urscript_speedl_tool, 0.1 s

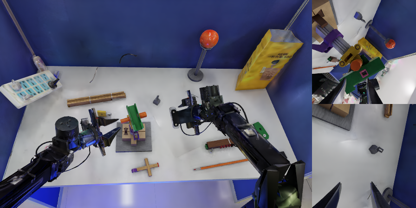R 164 718 428, -41 80 43, -25 -56 79, 41. L -83 674 342, 72 33 61, -22 -72 65, 27. Camera 853, 7 84 54, 100 -8 0

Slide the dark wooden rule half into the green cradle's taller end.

speedl(in_tool([-0.214, -0.086, -0.004, 0.41, -0.20, 0.13]), a=5) # right
rq_move(123) # right
speedl(in_tool([0.000, 0.000, 0.000, 0.00, 0.00, 0.00]), a=5) # left
rq_move(174) # left
